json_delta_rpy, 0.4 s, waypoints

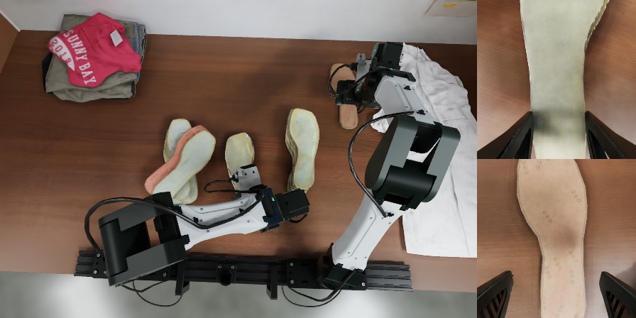R 501 -345 59, 40 -2 -92, -5 -100 0, 80. L 187 -45 37, 39 15 -91, 32 -95 -2, 49. Camera 43 -25 810, 31 1 -95, 4 -100 0

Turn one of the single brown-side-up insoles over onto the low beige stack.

{"right": {"position": {"x": -0.2, "y": 0.0, "z": -0.4}}, "left": {"position": {"x": 0.0, "y": 0.0, "z": -0.1}, "rotation": {"roll": 0.1, "pitch": -0.3, "yaw": 0.0}, "grip": 0.49}}
